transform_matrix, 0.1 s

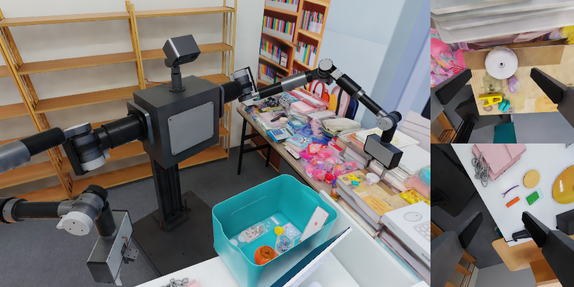R 436 -469 301, 0 0 -100, 72 -69 0, 54. L 701 645 201, 4 9 -100, 90 -43 0, 82. Base. Camera 901 -538 997, -62 55 -56, 66 75 0
right matrix: 0.693 0.721 -0.003 0.436 0.721 -0.693 0.002 -0.469 -0.001 -0.003 -1.000 0.301; gripper: 0.054
left matrix: 0.429 0.902 0.040 0.701 0.898 -0.431 0.087 0.645 0.096 -0.002 -0.995 0.201; gripper: 0.082
base: 0.000 0.000 0.000

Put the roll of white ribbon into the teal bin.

right matrix: 0.695 0.719 -0.003 0.436 0.719 -0.695 0.002 -0.469 -0.001 -0.004 -1.000 0.301
left matrix: 0.429 0.902 0.040 0.702 0.898 -0.431 0.087 0.648 0.096 -0.002 -0.995 0.182
base: 0.000 0.000 -0.001
